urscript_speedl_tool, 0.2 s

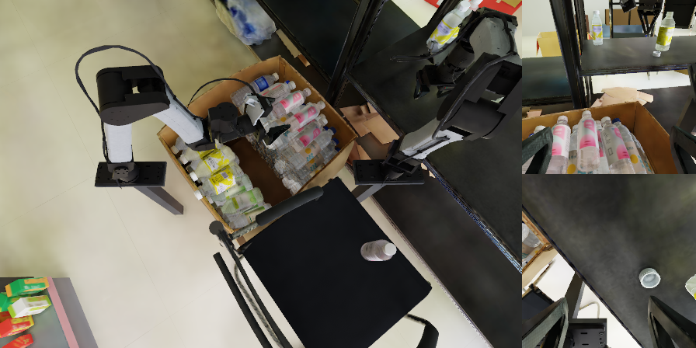R 498 711 498, 2 100 -1, 100 -2 5, 67. L 53 729 442, 89 14 43, 43 0 -90, 97. Camera 829, 0 94 33, 100 0 0

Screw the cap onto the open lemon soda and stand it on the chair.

speedl(in_tool([-0.047, 0.095, 0.058, -0.01, 0.02, 0.12]), a=5) # right
rq_move(79) # right
speedl(in_tool([0.000, 0.000, 0.000, 0.00, 0.00, 0.00]), a=5) # left
rq_move(0) # left
